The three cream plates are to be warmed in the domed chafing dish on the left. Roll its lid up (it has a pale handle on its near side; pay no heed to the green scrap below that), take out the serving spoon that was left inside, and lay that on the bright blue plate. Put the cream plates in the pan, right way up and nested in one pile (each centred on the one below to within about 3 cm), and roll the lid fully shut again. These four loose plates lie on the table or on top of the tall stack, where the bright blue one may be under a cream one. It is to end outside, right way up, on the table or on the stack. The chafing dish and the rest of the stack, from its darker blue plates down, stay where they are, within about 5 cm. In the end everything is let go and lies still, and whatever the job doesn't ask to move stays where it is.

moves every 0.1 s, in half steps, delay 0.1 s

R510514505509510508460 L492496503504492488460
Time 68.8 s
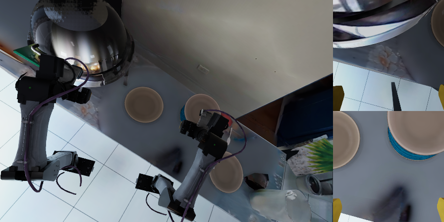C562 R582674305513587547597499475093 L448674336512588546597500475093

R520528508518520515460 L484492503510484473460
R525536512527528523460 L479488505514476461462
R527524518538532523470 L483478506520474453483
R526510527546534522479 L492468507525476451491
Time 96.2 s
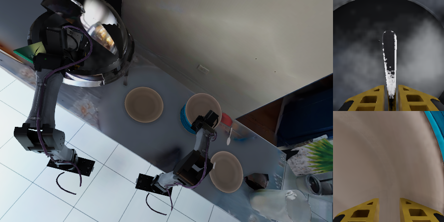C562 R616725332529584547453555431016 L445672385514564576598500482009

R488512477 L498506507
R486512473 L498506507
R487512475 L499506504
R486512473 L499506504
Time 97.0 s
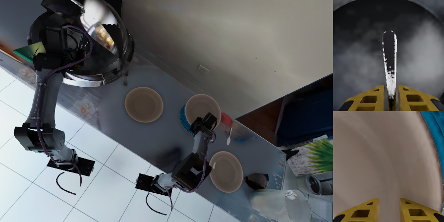C562 R614725329530582549454557432016 L445672385514564576598500482009

R488508477
R491508480
R492508482 L500494500
R491508480 L500494500
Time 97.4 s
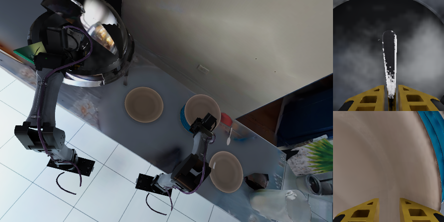C562 R614725329530582549454557432016 L445673386514564575598500482009

R491508480 L500496500
R494508483
R496508489
R499506492
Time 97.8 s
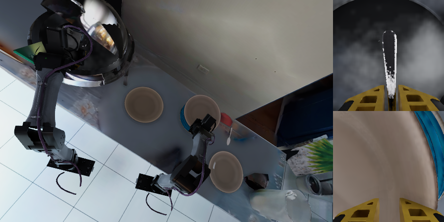C562 R613725328530582549454557432016 L445672386514564576598500482009

R499506492
R499506492
R500506494
R498506494
R499506496
R501506496
R499506492 L516498473
R497506491 L531494449500502500492
R494506489 L544492426500504500492
R495506491 L541484429
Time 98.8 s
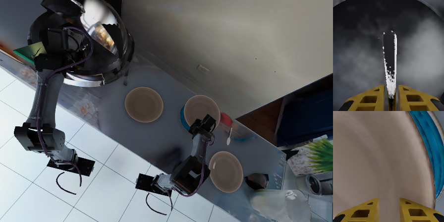C562 R613725327531582548454557432015 L446674384513565575598500482009

R496506493 L544478426504504499492
R493506492 L543488422
R493506492 L550502413497504497492
R493506492 L539502428
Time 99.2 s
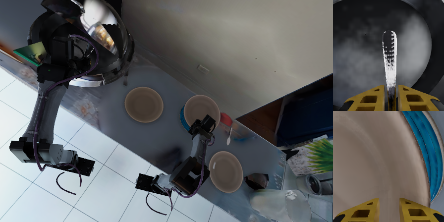C562 R612725326532582548454557432015 L455670373517562576597501477009

R494506494 L539504428495504498492
R492504494 L544512424494506500492
R491504492 L557522413492510501492
R492504494 L542520426492508501492
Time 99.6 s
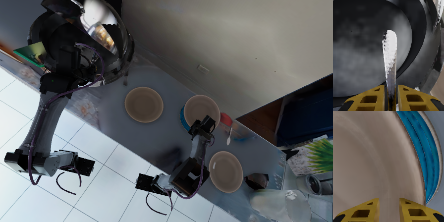C562 R612725325532582548454557432015 L463669364522561576596501472009

R494504494 L539518429494508500492
R494504496 L542522433494510500492
R494504496 L558532423492516501492
R492504496 L544524436494512500492
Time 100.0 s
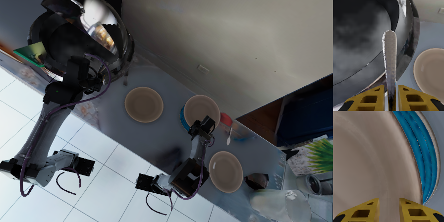C562 R612725325532582548454557432015 L471669356527561574594501465009

R493496498 L541526440494514500492
R495486498501498502500 L545530440494516500492
R496478499 L559536431494522502492
R496478499503498501500 L546528444494516502492
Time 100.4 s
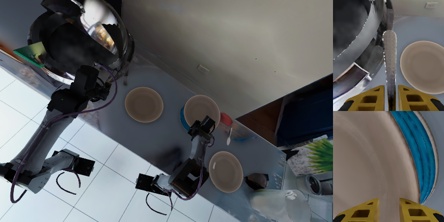C562 R611725324532582547454557431015 L480672348535562570589500455009

R498470505506498498500 L544528451498514501492
R501460508508498497500 L548532454498514501492
R502452512511498496500 L560540448497518499492
R505452515513498494500 L545528459499512498492
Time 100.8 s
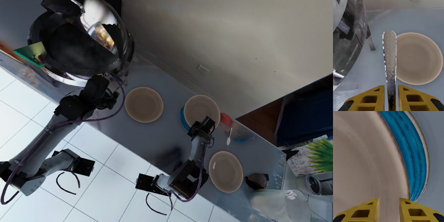C562 R610725322530584545454554430015 L490676341542565564583501445009

R506450517518498492500 L543528466503510497492
R506448517525498487500 L546532467505508496492
R507442519533498480500 L558542461503510497492
R512434530535498479500 L543530470502506495492
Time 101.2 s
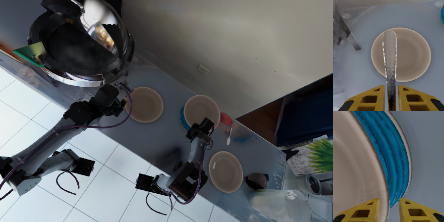C562 R606727316528587541452549428015 L500683334548566558577501436009

R521428542542498475500 L543532477502504495492
R526424546545498472500 L546540480502502495492
R523428541547498471500 L559556473501506497492
R526422544545498472500 L546550480
